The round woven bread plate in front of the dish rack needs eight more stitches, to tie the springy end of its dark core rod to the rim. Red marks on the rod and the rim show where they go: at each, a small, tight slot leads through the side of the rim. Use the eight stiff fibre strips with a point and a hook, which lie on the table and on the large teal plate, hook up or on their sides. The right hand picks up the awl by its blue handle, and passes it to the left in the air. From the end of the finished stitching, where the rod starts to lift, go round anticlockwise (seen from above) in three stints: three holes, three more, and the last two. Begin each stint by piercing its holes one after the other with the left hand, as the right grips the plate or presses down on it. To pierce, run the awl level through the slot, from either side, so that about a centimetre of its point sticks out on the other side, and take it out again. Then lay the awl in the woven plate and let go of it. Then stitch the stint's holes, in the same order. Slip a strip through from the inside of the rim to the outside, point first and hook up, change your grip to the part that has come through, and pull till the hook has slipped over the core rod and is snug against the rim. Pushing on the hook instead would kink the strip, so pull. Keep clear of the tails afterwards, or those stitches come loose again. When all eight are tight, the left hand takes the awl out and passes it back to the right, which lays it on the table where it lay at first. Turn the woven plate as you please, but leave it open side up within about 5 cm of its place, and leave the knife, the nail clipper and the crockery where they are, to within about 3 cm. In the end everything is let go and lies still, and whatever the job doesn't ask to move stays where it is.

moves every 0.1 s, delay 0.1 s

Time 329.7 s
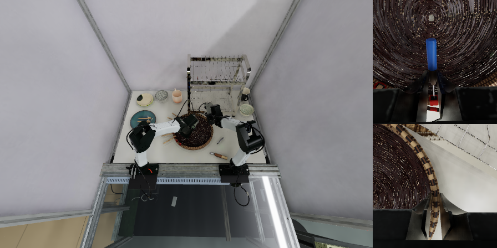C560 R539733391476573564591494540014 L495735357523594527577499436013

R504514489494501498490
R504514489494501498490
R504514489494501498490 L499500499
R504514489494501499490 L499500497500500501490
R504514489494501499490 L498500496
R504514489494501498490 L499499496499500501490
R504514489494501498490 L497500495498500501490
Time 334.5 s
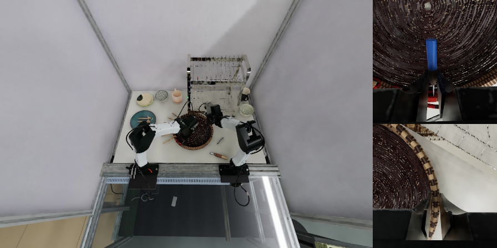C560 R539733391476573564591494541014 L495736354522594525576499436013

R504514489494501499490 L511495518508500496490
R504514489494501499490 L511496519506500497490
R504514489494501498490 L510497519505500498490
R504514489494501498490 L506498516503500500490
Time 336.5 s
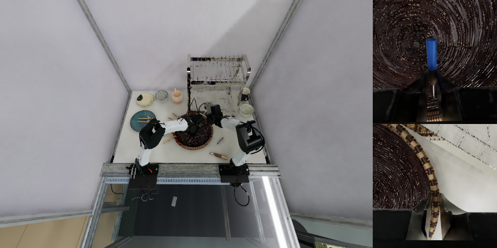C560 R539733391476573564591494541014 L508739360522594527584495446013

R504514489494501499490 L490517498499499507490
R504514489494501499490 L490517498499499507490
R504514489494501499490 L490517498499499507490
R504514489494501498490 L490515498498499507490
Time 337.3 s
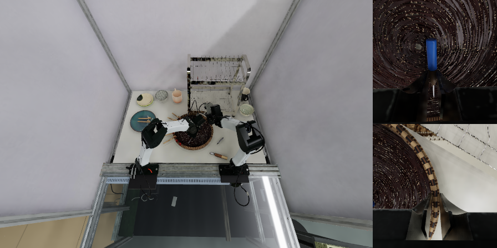C560 R539733391476573564591494541014 L507742360519594528585499447013

R504514489494501499490 L495503498
R504514489494501499490 L495503498
R504514489494501498490 L495503498
R504514489494501498490 L496502497
R504514489494501498490 L496502498
R504514489494501499490 L497501498499500502514
R504514489494501499490 L498501499499500502505
R504514489494501499490 L499500499499501502521
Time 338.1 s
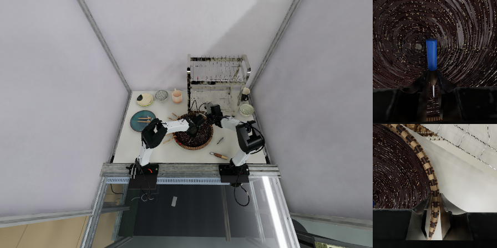C560 R539733391476573564591494541014 L506742361517594529585501448022

R504514489494501498490 L503499498498501500513
R504514489494501498490 L500491494498501499512
R504514489494501498490 L499484489498502498500
R504514489494501499490 L496475486498502498500
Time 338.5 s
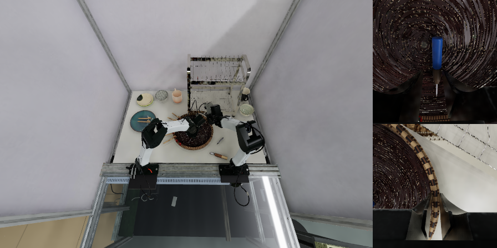C560 R539733391476573564591494541014 L505742361514595529586503448034

R504514489494501499490 L494466484498502497500
R504514489494501499490 L493454487499501496500
R504514489494501498490 L496444493501501493500
R504514489494501498490 L495439500501502492500
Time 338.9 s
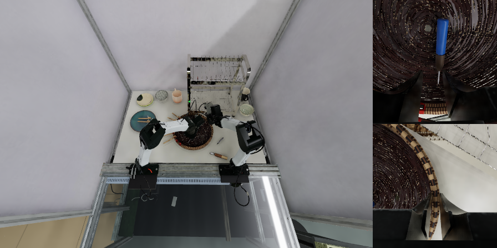C560 R539733391476573564591494541014 L499737356509596525585506448034

R504514489494501498490 L494438506502503492500
R504514489494501499490 L487445513502508491500
R504514489494501499490 L477452518502512491500
R504514489494501499490 L481463515501511491500
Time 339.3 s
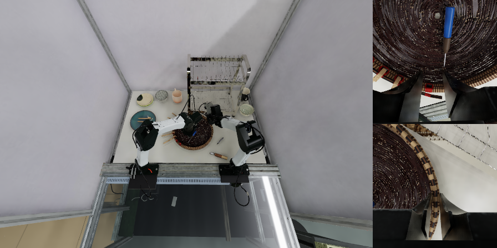C560 R539733391476573564591494541014 L494726359510596525584505446034

R504514489494501498490 L477474513501515492500
R504514489494501498490 L475484511500518494500
R504514489494501498490 L469489512500521494500
R504514489494501499490 L467487519501521492500
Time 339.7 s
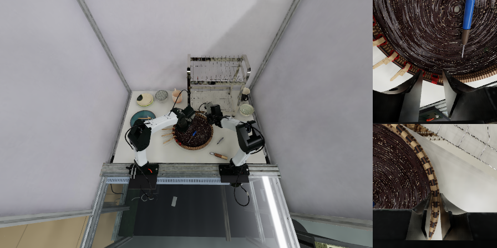C560 R539733391476573564591494541014 L483724363511597521578504438034

R504514489494501499490 L468485520503523491500
R504514489494501499490 L471484521504524490500
R504514489494501498490 L472485521504525490500
R504514489494501498490 L473486522504525490500
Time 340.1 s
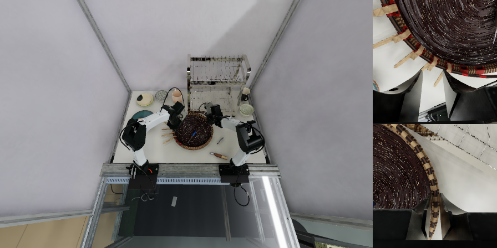C560 R539733391476573564591494541014 L470724368513598516570503428034

R504514489494501498490 L472487522505525491500
R504514489494501499490 L471488520504525491500
R504514489494501499490 L470488518504525491500
R504514489494501499490 L469489518504525492500
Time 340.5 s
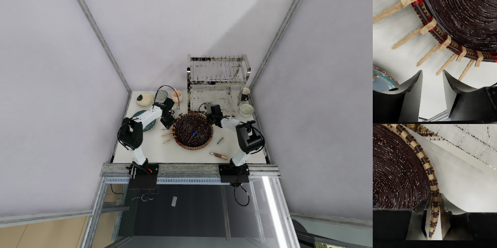C560 R539733391476573564591494541014 L456725375517598512555500416034

R504514489494501498490 L470489519504525492500
R504514489494501498490 L470490520504526492500
R504514489494501498490 L471491522504526492500
R504514489494501499490 L471492525504525492500
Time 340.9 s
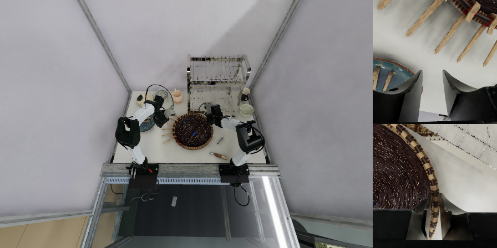C560 R539733391476573564591494541014 L442725379520598506540498408034

R504514489494501499490 L471492526504525492500
R504514489494501499490 L471491526504525492500
R504514489494501498490 L471491526504525492500
R504514489494501498490 L471492525504524492500
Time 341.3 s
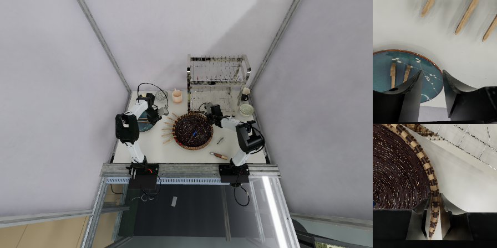C560 R539733391476573564591494541014 L429726386521598501523496403034

R504514489494501498490 L473492523504523492500
R504514489494501499490 L483492517504519492500
R504514489494501499490 L488491515504517492500
R504514489494501499490 L492490514505515492500
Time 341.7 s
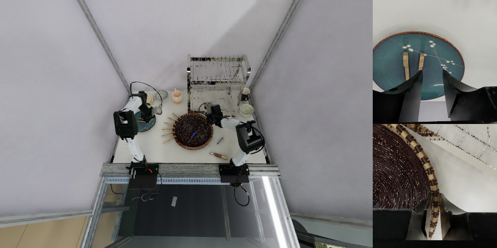C560 R539733391476573564591494541014 L419728391522598496507495400034

R504514489494501498490 L492490515505513492500
R504514489494501498490 L492490514505510493500
R504514489494501498490 L495490512504509493500
R504514489494501499490 L498490511504508493500
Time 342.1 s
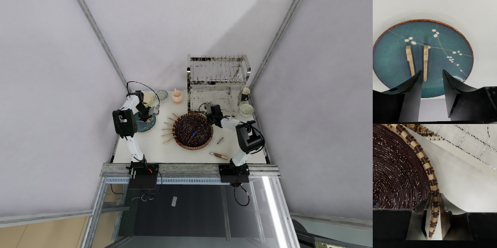C560 R539733391476573564591494541014 L414728394522597494498494400034

R504514489494501499490 L499490511504507493500
R504514489494501499490 L498491510505506493500
R504514489494501498490 L498490510505505494500
R504514489494501498490 L498490510505505494500
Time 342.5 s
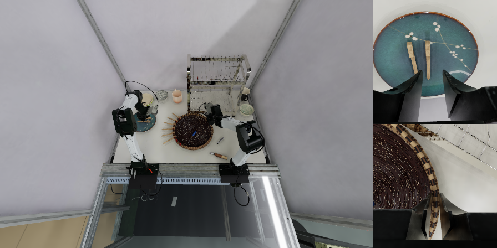C560 R539733391476573564591494541014 L412728395523597492492494400034

R504514489494501498490 L501490510505504494500
R504514489494501499490 L503490509505503494500
R504514489494501499490 L504490508504502494500
R504514489494501499490 L505490508504501494500
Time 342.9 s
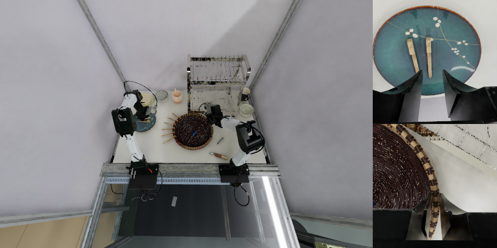C560 R539733391476573564591494541014 L411728395523597492490494401034

R504514489494501498490 L505490508504500494500
R504514489494501498490 L505491506504500494500
R504514489494501498490 L505494504503500495500
R504514489494501499490 L505495502502500497500
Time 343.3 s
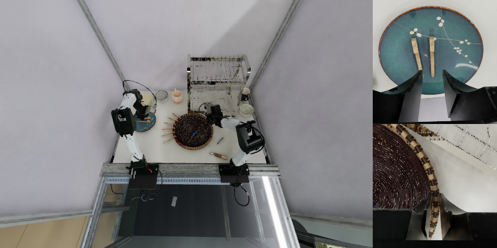C560 R539733391476573564591494541014 L411727397526596494489497401034

R504514489494501499490 L504496502
R504514489494501499490 L502496502
R504514489494501498490 L501496501
R504514489494501498490 L500496501
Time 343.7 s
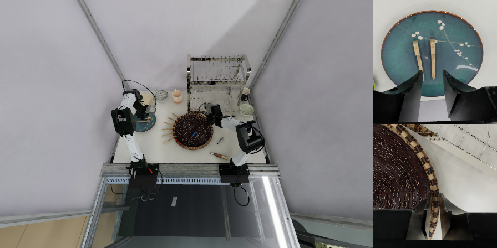C560 R539733391476573564591494541014 L412726397528596494489497401034

R504514489494501498490 L500497500
R504514489494501499490 L500497500
R504514489494501499490 L500497500
R504514489494501499490 L500497500
R504514489494501498490 L500497500
R504514489494501498490 L499498500
R504514489494501498490 L499498500
R504514489494501499490
R504514489494501499490
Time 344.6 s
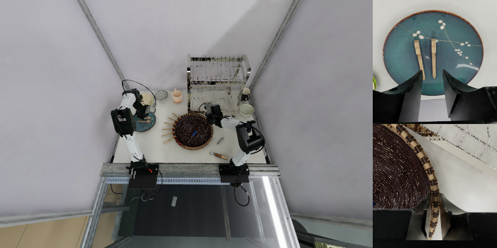C560 R539733391476573564591494541014 L412726397528596495489498401034

R504514489494501499490
R504514489494501498490
R504514489494501498490
R504514489494501498490
R504514489494501499490 L499512499
R504514489494501499490 L499523499
R504514489494501499490 L499522499
R504514489494501498490 L499525500500500500495
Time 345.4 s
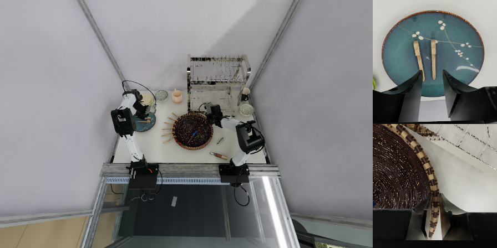C560 R539733391476573564591494541014 L412729396528596495489497401034

R504514489494501498490 L498524503501500500495
R504514489494501498490 L499523501
R504514489494501499490 L499523501
R504514489494501499490 L499522502
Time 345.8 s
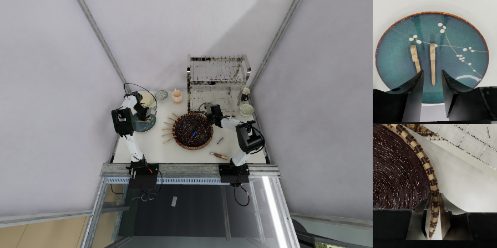C560 R539733391476573564591494541014 L412732397528596496489499401030

R504514489494501499490 L499520500
R504514489494501498490 L500522499
R504514489494501498490 L500523498
R504514489494501498490 L500523498
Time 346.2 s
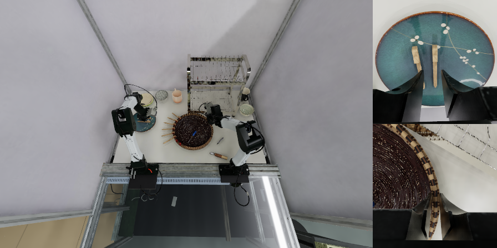C560 R539733391476573564591494541014 L412734398528596498489501401030

R504514489494501499490 L500524497497500500500
R504514489494501499490 L500525497497500500500
R504514489494501499490 L500526496496500500500
R504514489494501498490 L500524496496500500500
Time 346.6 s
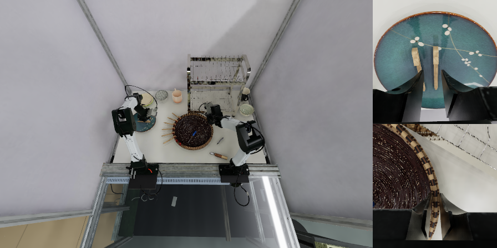C560 R539733391476573564591494541014 L412736398528596499489502401030

R504514489494501498490 L500522496496500500500
R504514489494501498490 L500522495495500500500
R504514489494501499490 L500521495495500500500
R504514489494501499490 L500521495495500500500
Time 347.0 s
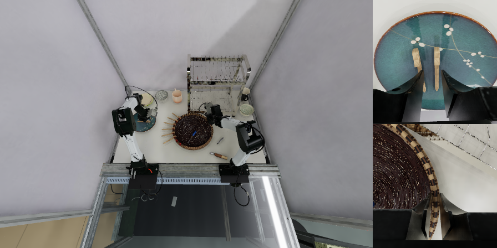C560 R539733391476573564591494541014 L412736398528596500489503401030

R504514489494501499490 L500520495495500500500
R504514489494501498490 L500518495495500500500
R504514489494501498490 L500511496497500500500
R504514489494501498490 L499503498
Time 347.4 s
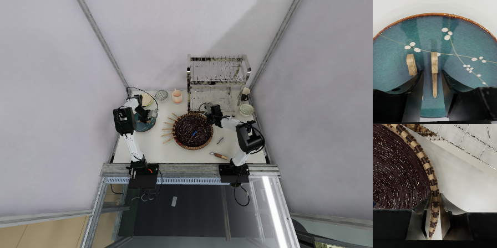C560 R539733391476573564591494541014 L412741397528596496489499401030

R504514489494501499490 L499502499
R504514489494501499490 L499502499
R504514489494501499490 L500502499500500500491
R504514489494501498490 L500502500500500500491
R504514489494501498490 L500502499499500500473
R504514489494501498490 L500502497498500500479
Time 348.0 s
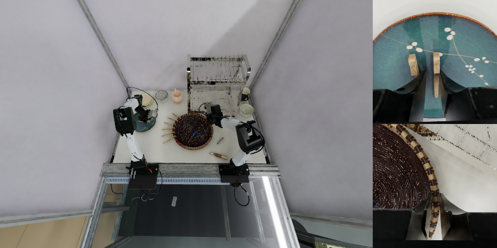C560 R539733391476573564591494541014 L412741398528596497489500401013

R504514489494501499490 L500502496498500500488
R504514489494501499490 L500502496498500500494
R504514489494501499490 L501502496498500500494
R504514489494501498490 L501502496498500500494
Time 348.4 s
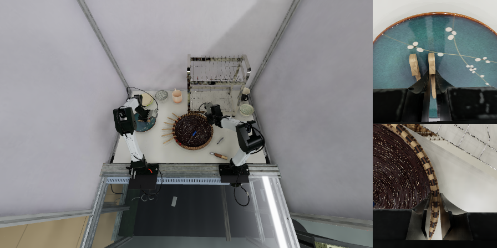C560 R539733391476573564591494541014 L412741398528596498489501401007

R504514489494501498490 L500490495
R504514489494501498490 L500479495
R504514489494501499490 L501466494
R504514489494501499490 L501452498
R504514489494501499490 L513449500503497500494
R504514489494501498490 L526450497504493500494
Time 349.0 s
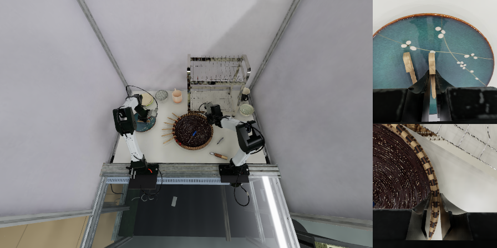C560 R539733391476573564591494541014 L412737396528596492490495401007

R504514489494501498490 L526460494504493499494
R504514489494501498490 L535465492504492499494
R504514489494501498490 L538472489504489498494
R504514489494501499490 L542476488503487498494
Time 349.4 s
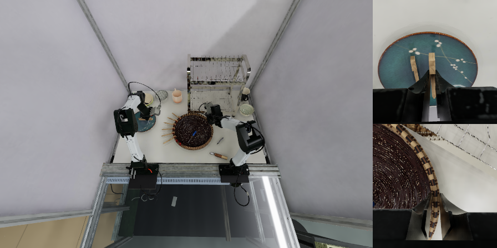C560 R539733391476573564591494541014 L420730393527596494495495400007

R504513489494501499490 L545475492506486498494
R504514489494501499490 L548473497508486497494
R504514489494501498490 L546474497509485497494
R504514489494501498490 L546474497508484497494
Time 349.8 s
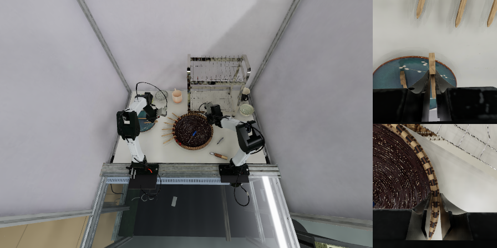C560 R539733391476573564591494541014 L434727386526596494506492401007

R504514489494501498490 L546475498508484496494
R504514489494501499490 L546476498508484496494
R504514489494501499490 L546476497508484496494
R504514489494501499490 L546476497509484497494
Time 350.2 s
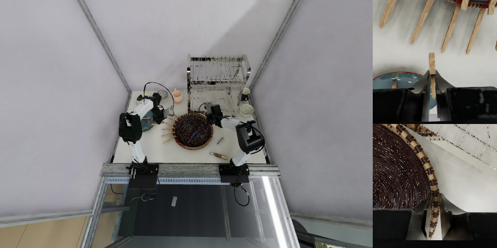C560 R539733391476573564591494541014 L447725381527596497518492402007

R504514489494501498490 L545475499509484497494
R504514489494501498490 L546475499509484497494
R504514489494501498490 L546475499509483496494
R504514489494501499490 L545474499509483496494
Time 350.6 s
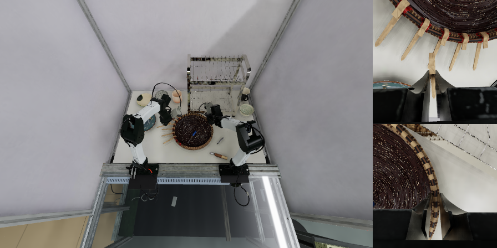C560 R539733391476573564591494541014 L461723376525597500529492405007

R504514489494501499490 L547472500510483495494
R504514489494501499490 L548470502510484494494
R504514489494501498490 L549468504511484494494
R504514489494501498490 L552466506512484493494
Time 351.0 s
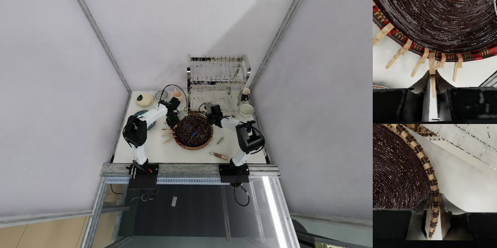C560 R539733391476573564591494541014 L472722370522597503541493409007

R504514489494501498490 L553469506511484493494
R504514489494501499490 L552473505510484493494
R504514489494501499490 L552484504508484494494
R504514489494501499490 L551493503507485494494
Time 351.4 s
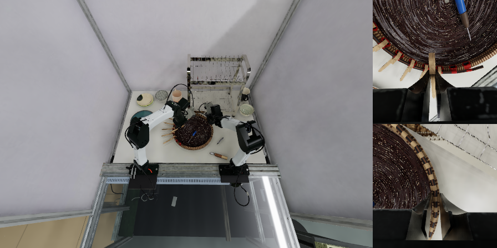C560 R539733391476573564591494541014 L486718366523597509551496414007

R504514489494501498490 L542495506507487495494
R504514489494501498490 L536505509508490494494
R504514489494501498490 L530509513509493493494
R504514489494501499490 L528513514509495492494
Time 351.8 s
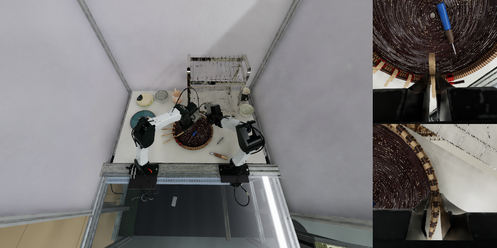C560 R539733391476573564591494541014 L495722363521597512557497418007

R504514489494501499490 L522513512507496494494
R504514489494501499490 L516513510506497494494
R504514489494501498490 L514509509507499494494
R504514489494501498490 L512507508507499494494
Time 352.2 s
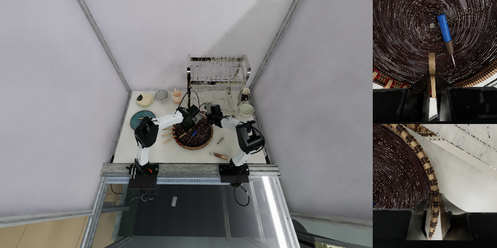C560 R539733391476573564591494541014 L496729363521597512560497420007

R504514489494501498490 L513503509507500494494
R504514489494501499490 L513498510508500494494
R504514489494501499490 L511497510507500494494
R504514489494501499490 L508497508506500495494
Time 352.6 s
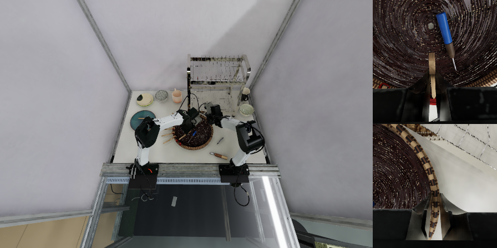C560 R539733391476573564591494541014 L496733362520597513561498420007

R504514489494501498490 L507495507506500495494
R504514489494501498490 L507494507506500495494
R504514489494501498490 L509491509507500494494
R504514489494501499490 L511488511507500494494
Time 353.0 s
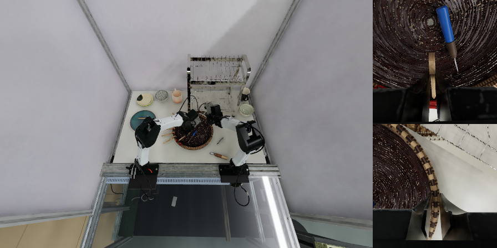C560 R539733391476573564591494541014 L494737360519598511561498420007

R504514489494501499490 L512485512508500493494
R504514489494501499490 L512484512507500493494
R504514489494501498490 L511484511507500494494
R504514489494501498490 L511484511507500494494
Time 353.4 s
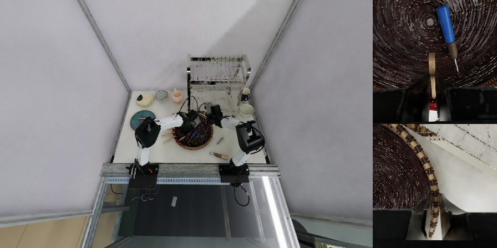C560 R539733391476573564591494541014 L494737361519597512561498420007

R504514489494501498490 L510484510507500494494
R504514489494501499490 L509485509506500495494
R504514489494501499490 L507487506504500496494
R504514489494501499490 L504493503
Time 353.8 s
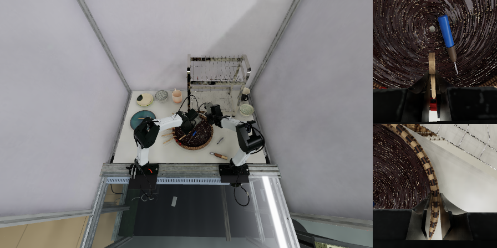C560 R539733391476573564591494541014 L497733363524595517561499421007

R504514489494501498490 L502499501
R504514489494501498490
R504514489494501498490
R504514489494501499490 L500501499
R504514489494501499490 L498503498499501501494
R504514489494501499490 L496504496498501502494
R504514489494501498490 L495504495498501503494
R504514489494501498490 L494505494497501503494
R504514489494501498490 L493506494497501504494
R504514489494501499490 L492506494497501504494
R504514489494501499490 L493506494497501504494
R504513489494501499490 L493506494497501503494
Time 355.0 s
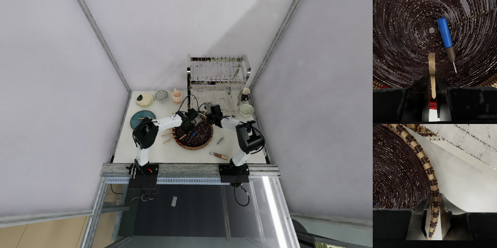C560 R539733391476573564591494541014 L497733363524595517560499420007

R504514489494501498490 L493506495497501503494
R504514489494501498490 L493506495497501503494
R504514489494501498490 L494506495497501503494
R504514489494501499490 L495506496498500503494
R504514489494501499490 L496505497
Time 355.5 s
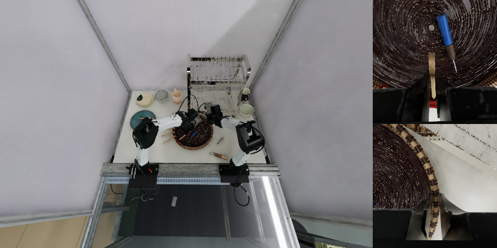C560 R539733391476573564591494541014 L496733362523596516560499420007

R504514489494501499490 L497505498
R504514489494501498490 L498505499
R504514489494501498490 L498504499
R504514489494501498490 L498504499
R504514489494501499490 L498504499
R504514489494501499490 L499504499
R504514489494501499490 L499504499
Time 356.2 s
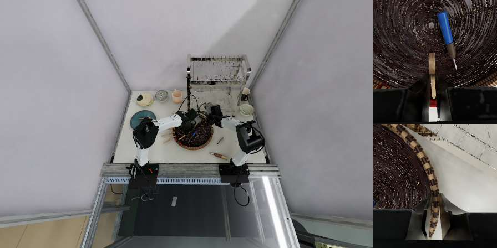C560 R539733391476573564591494541014 L495734362522596516561499420007

R504514489494501498490 L499502499
R504514489494501498490 L500501500
R504514489494501498490
R504514489494501499490
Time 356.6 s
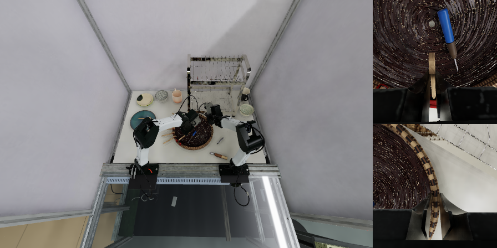C560 R539733391476573564591494541014 L495735361521597515560499420007

R504514489494501499490
R504514489494501499490
R504514489494501498490
R504514489494501498490 L500499500500501500494
R504514489494501498490 L498499499499501500494
R504514489494501499490 L497500498
R504514489494501499490 L496501497498501501494
R504514489494501499490 L494501495497501502494
R504514489494501498490 L491501492496500503494
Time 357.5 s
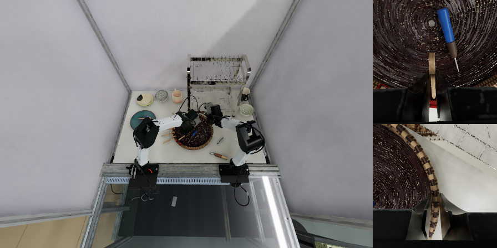C560 R539733391476573564591494541014 L494735361521597515560500420007

R504514489494501498490 L488499490497500503494
R504514489494501498490 L486498488
R504514489494501499490 L482497485
R504514489494501499490 L482493485
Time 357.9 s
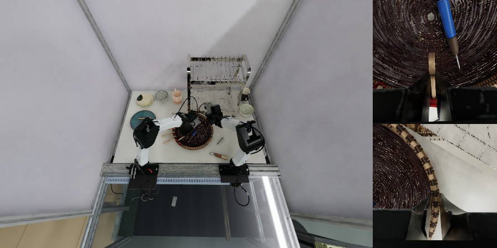C560 R539733391476573564591494541014 L492737360519597513559500420007

R504514489494501499490 L484490487
R504514489494501498490 L482492485
R505514489494501498490 L483493486498500500494
R505514489494501498490 L484493486
